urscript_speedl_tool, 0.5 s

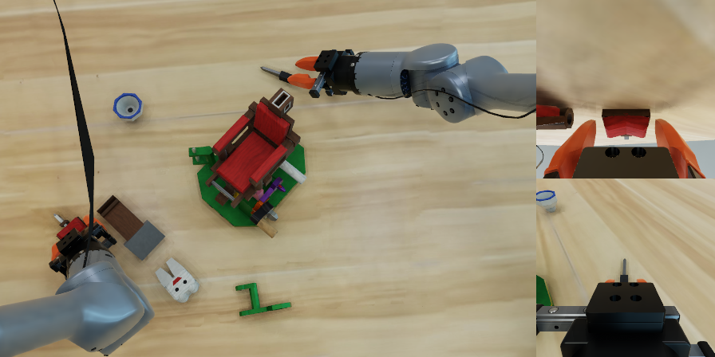R 48 719 416, -73 58 36, 44 0 90, 26. L -309 737 140, -53 67 51, -70 0 -72, 54. Camera 756, 0 95 30, 100 0 0

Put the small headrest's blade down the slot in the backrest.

speedl(in_tool([0.000, 0.000, 0.000, 0.00, 0.00, 0.00]), a=5) # right
rq_move(182) # right
speedl(in_tool([0.004, 0.000, 0.012, 0.00, 0.01, 0.01]), a=5) # left
rq_move(171) # left
